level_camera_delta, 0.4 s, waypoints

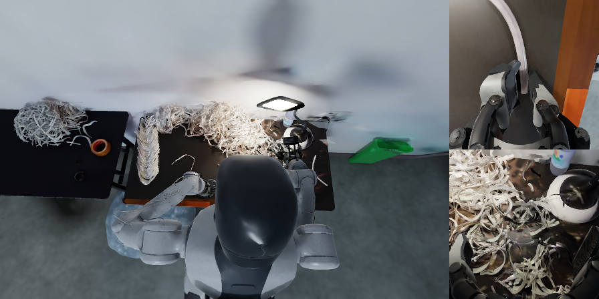R 310 1039 418, -6 58 82, 100 -1 9, 121. L -80 1241 225, 38 93 1, 1 0 -100, 8. Camera 1253, -1 93 37, 100 1 0

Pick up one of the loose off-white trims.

L497490498500498501493
